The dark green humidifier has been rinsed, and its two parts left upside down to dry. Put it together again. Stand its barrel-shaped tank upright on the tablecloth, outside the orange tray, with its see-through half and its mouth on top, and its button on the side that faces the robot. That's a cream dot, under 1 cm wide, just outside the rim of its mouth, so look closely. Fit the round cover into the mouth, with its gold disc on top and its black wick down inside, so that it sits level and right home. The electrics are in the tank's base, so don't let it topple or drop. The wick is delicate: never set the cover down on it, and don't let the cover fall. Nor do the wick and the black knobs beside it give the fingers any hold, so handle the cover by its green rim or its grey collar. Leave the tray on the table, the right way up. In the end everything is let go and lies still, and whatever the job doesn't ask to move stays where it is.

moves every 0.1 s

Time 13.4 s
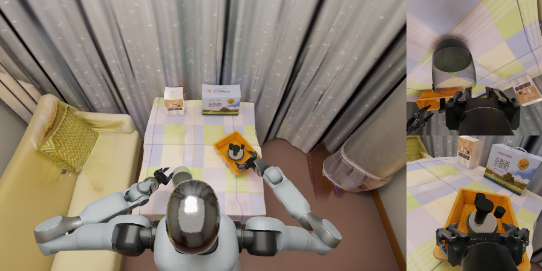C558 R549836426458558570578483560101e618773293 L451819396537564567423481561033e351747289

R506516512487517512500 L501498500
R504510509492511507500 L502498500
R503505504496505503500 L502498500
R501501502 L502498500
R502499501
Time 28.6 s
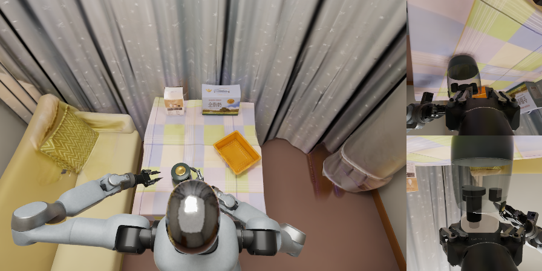C558 R463815386415485550449504414092e594797295 L439819387565564541457486589031e349713293

R499517499496500493490
R499513499497500494490
R498510500498500496490
R498508501499500497490e504496511
R498506501e505495513
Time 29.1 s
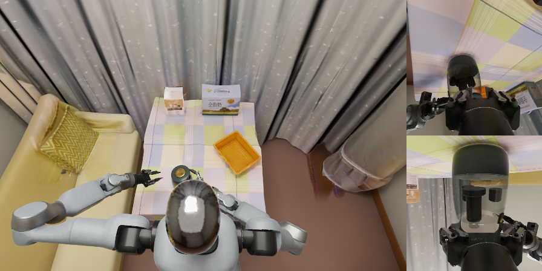C558 R462821386414494551449504414092e596796296 L439819387565564541457486589031e349713293

R499505500499500498490
R499503500
hold
hold
hold
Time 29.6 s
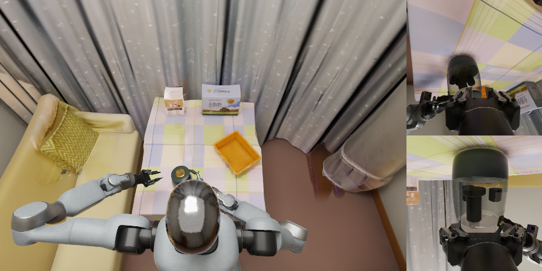C558 R462822386414496551449504414092e596795298 L439819387565564541457486589031e349713293

R500500500500500500514
R500500500500500500510
R500501500500500500508
R501502500
R502503499e504496508
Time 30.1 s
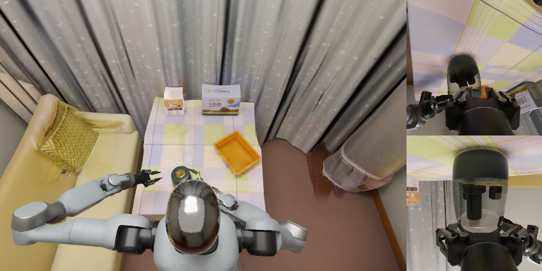C558 R462823386414496551449504414101e597795298 L439819387565564541457486589031e349713293

R503504498e505495509
R505506497
R507505496
R516504491
R523502486
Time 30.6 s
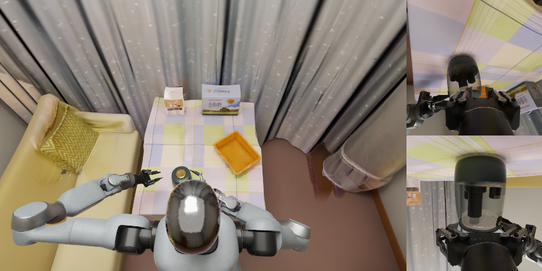C558 R467824383414496551449505414101e601791298 L439819387565564541457486589031e349713293

R532499481
R537495479
R531496482
R523497486
R511498492
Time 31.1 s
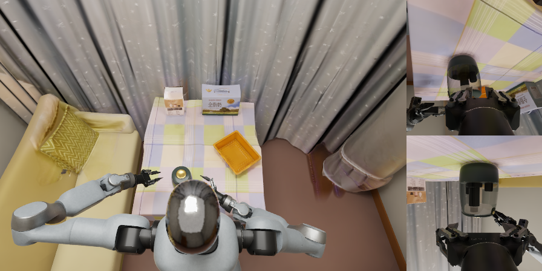C558 R481823375414496551449504414101e611782292 L439819387565564541457486589031e349713293

R504500497
hold
hold
hold
hold
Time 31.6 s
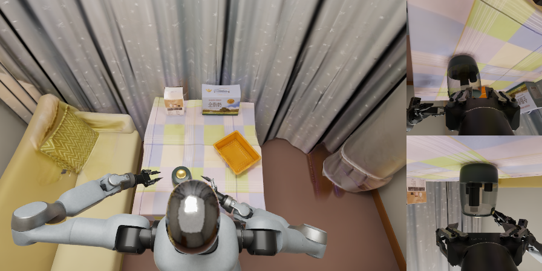C558 R481823375414496551449504414101e612782291 L439819387565564541457486589031e349713293

hold
hold
hold
hold
hold
